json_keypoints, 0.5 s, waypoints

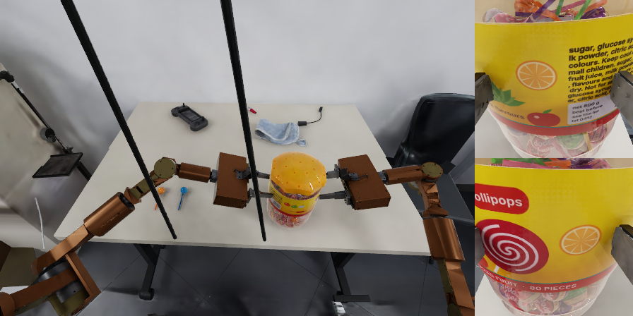R 530 -246 155, 2 97 -26, 100 -2 -1, 62. L 533 -87 156, 0 -96 -27, -100 0 -1, 60. Base. Camera 122 0 679, 71 0 -70, 0 -100 0
{"right": {"points": [528.2, -361.4, 186.3, 489.5, -244.7, 155.5, 571.3, -246.5, 154.5]}, "left": {"points": [533.5, 28.6, 188.3, 493.1, -86.9, 155.9, 573.5, -87.2, 156.6]}, "base": [0.0, 0.0, 0.000]}

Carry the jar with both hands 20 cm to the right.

{"right": {"points": [527.8, -386.3, 178.1, 489.8, -269.5, 147.7, 570.1, -271.3, 146.4]}, "left": {"points": [532.9, 3.8, 176.4, 492.7, -111.8, 144.6, 572.8, -112.0, 144.9]}, "base": [0.0, 0.1, -0.001]}
